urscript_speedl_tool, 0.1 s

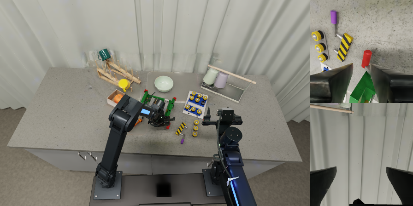R 301 705 441, 4 8 100, -100 4 3, 86. L 71 977 496, 48 87 10, -87 46 15, 28. Camera 1059, 0 83 56, 100 0 0

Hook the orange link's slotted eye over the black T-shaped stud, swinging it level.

speedl(in_tool([0.000, 0.000, 0.000, 0.00, 0.00, 0.00]), a=5) # right
rq_move(0) # right
speedl(in_tool([0.058, 0.076, -0.041, -0.37, 0.06, -1.17]), a=5) # left
rq_move(175) # left
